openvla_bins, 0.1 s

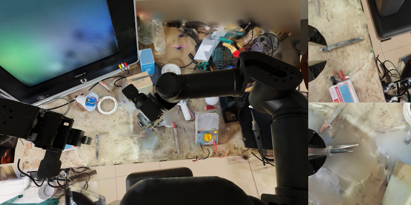R -16 88 722, 0 32 95, 75 -62 21, 12. L -284 155 664, 1 34 94, -98 -17 7, 27. Camera 777, 0 -33 -94

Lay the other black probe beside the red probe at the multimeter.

149 131 127 129 140 158 0 144 125 130 128 139 161 75
